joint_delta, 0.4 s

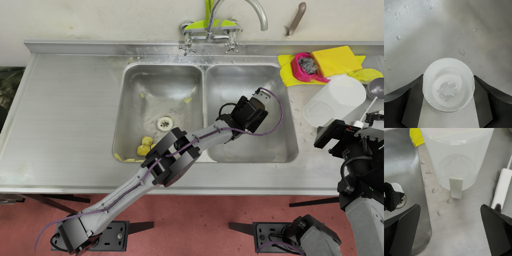R joints -36 57 19 15 -22 -7, 283 -423 286, 91 -20 -36, -23 -97 -4, 87. L joints -52 172 137 -2 -11 -8, 444 -235 60, 63 -50 -60, -62 -78 -1, 65. Camera 51 -2 864, 39 0 -92, 1 -100 0

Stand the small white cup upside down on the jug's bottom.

R553476488491520569501 L530444478449622371499
